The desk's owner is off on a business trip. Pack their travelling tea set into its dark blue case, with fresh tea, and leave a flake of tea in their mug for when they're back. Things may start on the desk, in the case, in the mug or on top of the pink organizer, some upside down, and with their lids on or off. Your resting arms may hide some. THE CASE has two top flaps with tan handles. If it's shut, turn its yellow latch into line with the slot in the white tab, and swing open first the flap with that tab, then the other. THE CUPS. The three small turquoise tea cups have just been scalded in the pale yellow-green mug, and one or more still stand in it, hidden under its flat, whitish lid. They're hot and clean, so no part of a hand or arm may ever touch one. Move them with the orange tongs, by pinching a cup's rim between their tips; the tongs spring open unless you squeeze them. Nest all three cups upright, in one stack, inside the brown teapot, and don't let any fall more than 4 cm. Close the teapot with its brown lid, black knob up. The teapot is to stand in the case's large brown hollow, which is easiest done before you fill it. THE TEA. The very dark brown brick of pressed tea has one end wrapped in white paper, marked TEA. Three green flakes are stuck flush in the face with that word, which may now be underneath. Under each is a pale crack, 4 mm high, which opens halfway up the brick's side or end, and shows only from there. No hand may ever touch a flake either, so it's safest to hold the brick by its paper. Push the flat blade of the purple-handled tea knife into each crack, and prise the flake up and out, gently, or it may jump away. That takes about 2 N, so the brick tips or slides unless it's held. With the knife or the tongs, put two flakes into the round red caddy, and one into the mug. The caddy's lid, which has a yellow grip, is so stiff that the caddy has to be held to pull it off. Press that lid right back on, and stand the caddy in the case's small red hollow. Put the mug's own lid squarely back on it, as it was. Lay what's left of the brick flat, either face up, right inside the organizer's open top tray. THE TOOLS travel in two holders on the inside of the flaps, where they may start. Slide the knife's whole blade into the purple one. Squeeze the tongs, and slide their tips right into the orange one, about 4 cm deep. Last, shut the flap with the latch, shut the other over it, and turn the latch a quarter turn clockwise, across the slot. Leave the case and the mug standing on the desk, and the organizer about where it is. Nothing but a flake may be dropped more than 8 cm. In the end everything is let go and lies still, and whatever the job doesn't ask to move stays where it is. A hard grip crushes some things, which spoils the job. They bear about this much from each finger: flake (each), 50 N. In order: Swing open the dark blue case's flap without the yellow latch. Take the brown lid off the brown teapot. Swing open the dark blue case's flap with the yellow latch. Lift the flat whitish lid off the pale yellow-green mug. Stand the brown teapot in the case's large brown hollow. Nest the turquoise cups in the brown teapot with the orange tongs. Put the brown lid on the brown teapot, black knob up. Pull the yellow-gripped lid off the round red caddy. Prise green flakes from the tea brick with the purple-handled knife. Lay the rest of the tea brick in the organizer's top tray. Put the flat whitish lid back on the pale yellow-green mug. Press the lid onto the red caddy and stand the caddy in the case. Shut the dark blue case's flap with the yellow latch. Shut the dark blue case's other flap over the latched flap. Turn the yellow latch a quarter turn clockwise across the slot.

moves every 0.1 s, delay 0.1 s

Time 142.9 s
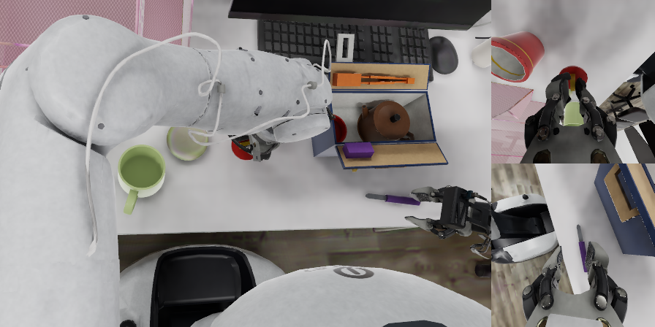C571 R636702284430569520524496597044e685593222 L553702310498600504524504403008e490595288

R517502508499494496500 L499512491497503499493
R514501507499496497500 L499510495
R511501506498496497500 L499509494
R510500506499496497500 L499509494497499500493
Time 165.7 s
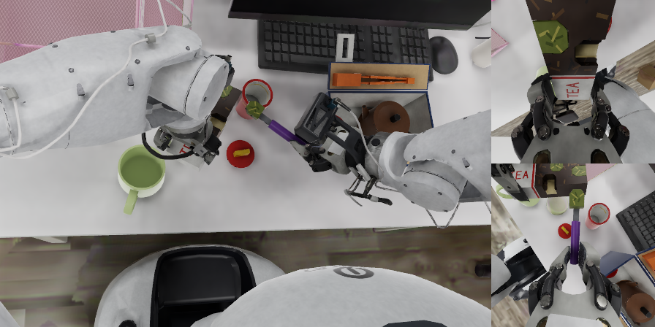C571 R567681309442574535551500586015e620555281 L524687302516598489586481453067e447601272

R516510512499506499490
R511509509499504499490
R511511507499504499490
R511512508499504499490
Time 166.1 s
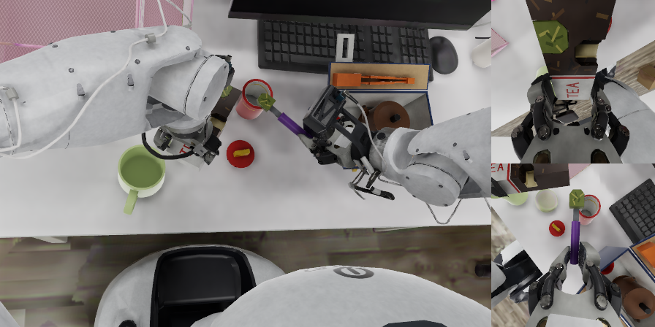C571 R573685313445575538557500582015e622558282 L524687302516598489586481453067e447601272

R510511507500504499490
R508509505500503500490
R506508503499503500490e507508503
R505508503
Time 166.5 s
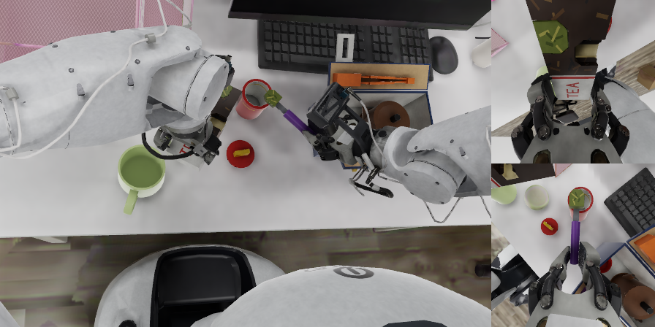C571 R576688316448575540561500579015e623561284 L524687302516598489586481453067e447601272

R503507503500502500490
R503506503
R503506502500502499490
R504506502
